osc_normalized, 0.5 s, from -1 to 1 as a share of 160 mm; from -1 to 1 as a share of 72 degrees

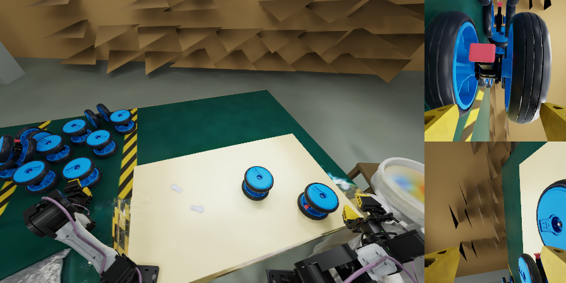R 226 -506 224, 99 3 -15, -15 2 -99, 72. L 330 649 74, 92 38 -6, 3 7 100, 72. Camera -71 19 842, 68 1 -73, 3 -100 2

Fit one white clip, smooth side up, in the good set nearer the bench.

[0.000, 0.000, 0.000, 0.000, 0.000, 0.000, -0.52, -0.143, -0.530, -0.161, -0.015, 0.310, -0.060, -0.52]
